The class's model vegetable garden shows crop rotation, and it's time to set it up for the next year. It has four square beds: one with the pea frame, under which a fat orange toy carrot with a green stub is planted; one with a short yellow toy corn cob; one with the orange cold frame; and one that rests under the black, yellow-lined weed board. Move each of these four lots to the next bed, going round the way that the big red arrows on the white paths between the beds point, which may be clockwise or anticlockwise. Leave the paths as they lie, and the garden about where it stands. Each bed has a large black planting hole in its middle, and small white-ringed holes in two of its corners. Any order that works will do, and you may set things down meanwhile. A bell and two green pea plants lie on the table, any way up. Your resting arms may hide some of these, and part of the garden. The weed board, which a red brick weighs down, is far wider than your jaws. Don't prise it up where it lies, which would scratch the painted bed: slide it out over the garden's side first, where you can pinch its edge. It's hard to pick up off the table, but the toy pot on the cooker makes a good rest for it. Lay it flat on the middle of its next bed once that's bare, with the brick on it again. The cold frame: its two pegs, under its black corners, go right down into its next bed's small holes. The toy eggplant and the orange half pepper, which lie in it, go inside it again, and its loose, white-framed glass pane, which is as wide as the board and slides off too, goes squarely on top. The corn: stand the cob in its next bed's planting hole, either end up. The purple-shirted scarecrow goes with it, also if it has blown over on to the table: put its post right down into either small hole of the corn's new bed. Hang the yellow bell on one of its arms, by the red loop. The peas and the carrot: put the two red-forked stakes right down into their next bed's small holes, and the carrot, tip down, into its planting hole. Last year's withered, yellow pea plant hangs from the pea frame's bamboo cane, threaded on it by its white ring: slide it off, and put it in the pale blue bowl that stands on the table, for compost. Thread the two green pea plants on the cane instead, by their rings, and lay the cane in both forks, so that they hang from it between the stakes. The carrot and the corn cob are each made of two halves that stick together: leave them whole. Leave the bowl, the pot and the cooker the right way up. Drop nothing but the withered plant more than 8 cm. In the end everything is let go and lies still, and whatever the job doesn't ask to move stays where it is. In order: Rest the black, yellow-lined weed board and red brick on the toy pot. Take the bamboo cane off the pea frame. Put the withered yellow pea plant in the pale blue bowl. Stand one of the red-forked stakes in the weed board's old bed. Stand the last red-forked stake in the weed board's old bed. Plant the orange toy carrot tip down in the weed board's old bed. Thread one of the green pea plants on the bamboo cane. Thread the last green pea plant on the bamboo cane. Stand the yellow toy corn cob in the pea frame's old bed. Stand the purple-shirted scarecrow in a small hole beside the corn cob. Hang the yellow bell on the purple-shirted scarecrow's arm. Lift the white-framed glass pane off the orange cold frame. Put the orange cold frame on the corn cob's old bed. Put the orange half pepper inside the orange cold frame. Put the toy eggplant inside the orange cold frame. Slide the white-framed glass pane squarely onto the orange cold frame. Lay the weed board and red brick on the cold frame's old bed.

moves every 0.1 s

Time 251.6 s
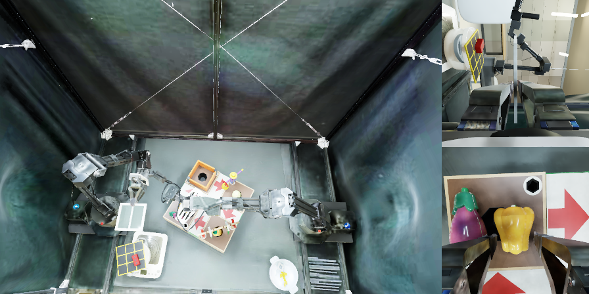C564 R467788315478597513449501414042 L413761310497499400499600499004

R499502501
hold
hold
hold
R499501500500501501482
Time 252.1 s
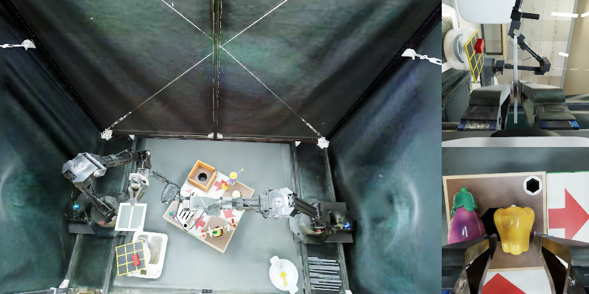C564 R466788315478597513449500414041 L413761310497499400499600499004

R499500501500501501482
R499499501500501501486
R500500501500501500486
R500500501500500500486
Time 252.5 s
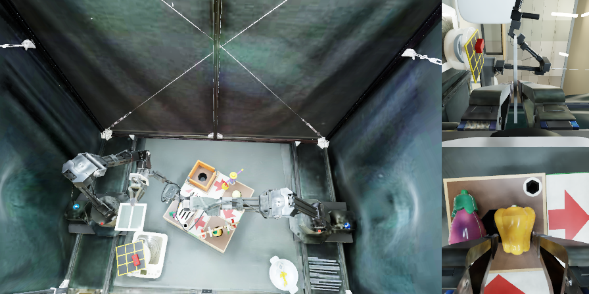C564 R466788315478597514448500415039 L413761310497499400499600499004

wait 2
R500491500
R500481500
R500467500
R501456500
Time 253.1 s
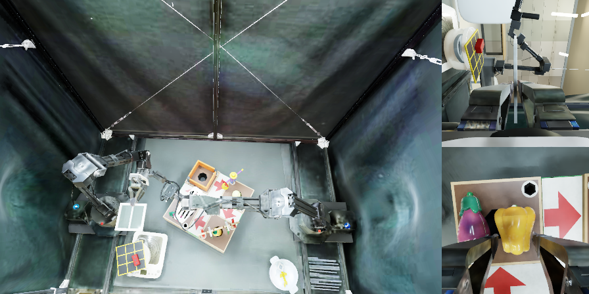C564 R466782315479597514448501415039 L413761310497499400499600499004

R511460521503502499490
R522467542505504498490
R530473562507507497490
R535476573509508496490
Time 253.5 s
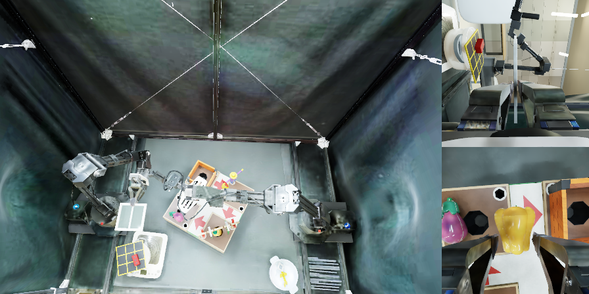C564 R471774324482597519445506416039 L413761310497499400499600499004

R537482573509508495490
R537484568509507495490
R530492555507506496490
R525500545506505497490
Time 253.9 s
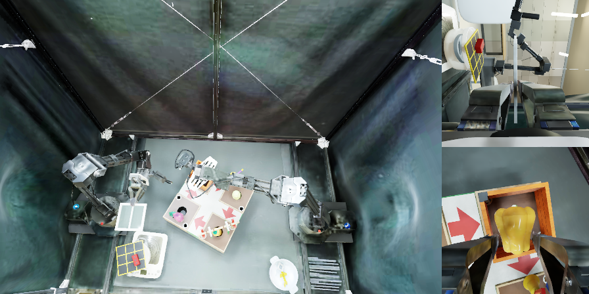C564 R483770347491595529439518423039 L413761310497499400499600499004

R515511526503502498490
R508515513
R504508504
R503500503
